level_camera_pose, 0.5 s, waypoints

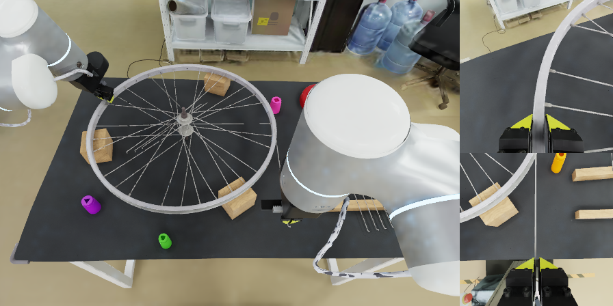R 148 549 204, 4 100 7, 100 -4 1, 4. L -380 639 642, 13 94 32, 93 0 -38, 14. Camera 722, 3 83 56, 100 -4 0
R537637301504600507600496501004 L405660411513594532593500462014

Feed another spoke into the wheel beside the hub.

R517638297506600506600494502000 L405660411513594532593500463000
